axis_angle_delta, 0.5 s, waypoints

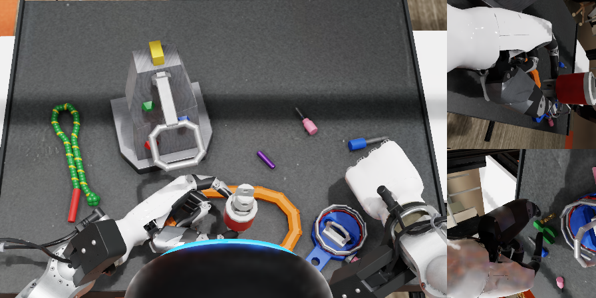R 305 -228 41, 17 -30 -94, 87 50 0, 28, tips 5 78 183, -5 124 179, -14 82 116, -32 84 115, -51 89 116. L 251 -23 109, -16 -99 0, -98 16 7, 27, tips -3 -76 183, -12 -122 179, -21 -81 116, -38 -83 114, -56 -87 113. Camera 2 17 861, 42 -3 -91, -1 -100 3

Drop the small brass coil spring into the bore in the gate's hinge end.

right position: 0.1 -0.5 -1.8; rotation: -0.22 0.87 0.45 0.5; gripper: 2.5; thumb: 0.0 0.0 0.0; index: 0.0 0.0 0.0; middle: 0.0 0.0 0.0
left position: 0.0 0.0 0.0; gripper: 0.0; thumb: 0.0 0.0 0.0
